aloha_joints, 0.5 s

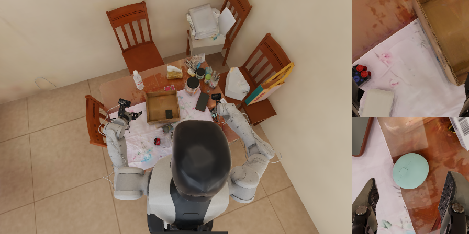R joints -38 -46 35 -86 -32 29 68, 504 -260 61, 34 3 -94, 9 -100 0, 74. L joints 88 -74 -111 -117 58 -24 -65, 455 344 192, 77 -21 -60, -26 -96 0, 120. Camera 35 58 1255, 33 -1 -94, 1 -100 1
[1.536, -1.295, -1.929, -2.046, 1.006, -0.420, -1.130, 1.00, -0.670, -0.809, 0.611, -1.500, -0.553, 0.506, 1.180, 0.62]

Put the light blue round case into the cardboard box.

[1.536, -1.295, -1.929, -2.046, 1.006, -0.420, -1.130, 1.00, -0.718, -0.828, 0.605, -1.457, -0.555, 0.496, 1.111, 0.63]
